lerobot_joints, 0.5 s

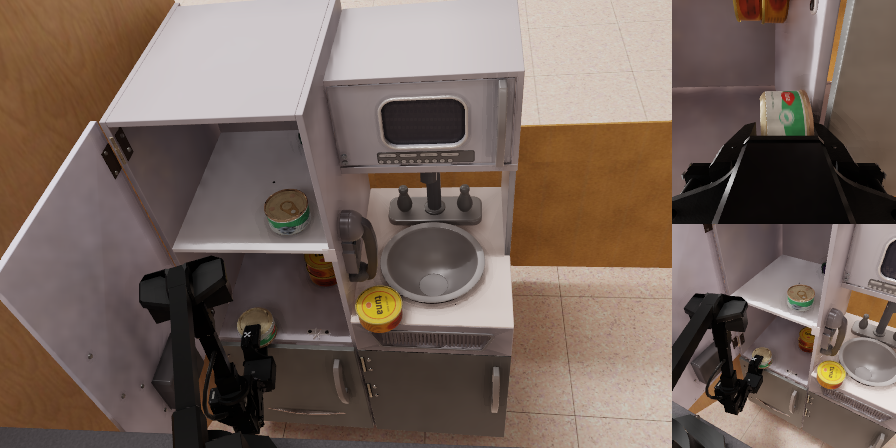R joints 22 92 10 9 -94 92, 338 102 22, 97 18 -14, -14 -4 -99, 42. Camera -201 -250 891, 67 21 -72, 14 -98 -15
{"j1.pos": 22.2, "j2.pos": 92.4, "j3.pos": 10.1, "j4.pos": 9.2, "j5.pos": -94.4, "j6.pos": 91.9, "grip.pos": 75}

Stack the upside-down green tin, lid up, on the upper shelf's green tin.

{"j1.pos": 22.7, "j2.pos": 90.1, "j3.pos": 13.8, "j4.pos": 9.2, "j5.pos": -94.5, "j6.pos": 89.3, "grip.pos": 0}
